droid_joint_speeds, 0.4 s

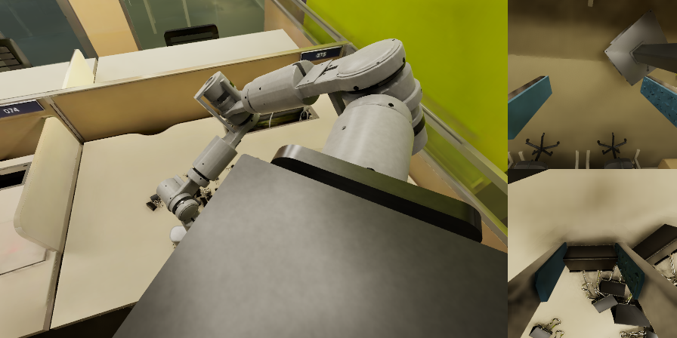R joints -37 79 -11 -70 59 64 -48, 306 -224 19, 0 1 -100, 88 48 0, 49. L joints -142 -67 123 -107 -64 131 -15, 414 411 400, -4 -5 -100, -66 -74 6, 94. Torso joints 425. Base. Head -63 52. Camera 28 -58 861, 29 -53 -80, -89 -45 -2

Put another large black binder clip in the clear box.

[0.00, 0.03, 0.00, -0.03, -0.01, 0.04, 0.05, 0.59, 0.00, 0.00, 0.00, 0.00, 0.00, 0.00, 0.00, 0.00, 0.000, 0.000, 0.000, 0.000, 0.00, 0.00]
